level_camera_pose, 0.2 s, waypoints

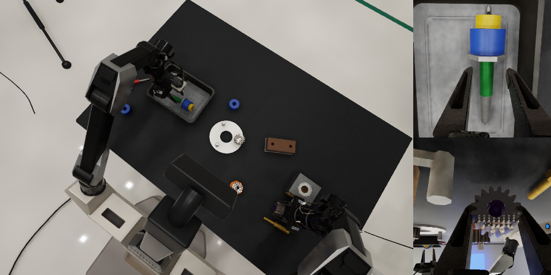R 268 814 -88, -47 87 15, -35 -3 -94, 43. L -113 785 346, 44 85 -29, -57 1 -82, 33. Camera 855, 0 98 22, 100 0 0
R567703228453587515465497406043 L472696337544585471443501418033

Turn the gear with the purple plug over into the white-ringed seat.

R567703228453587516465499406000 L472696337544585471443501418034
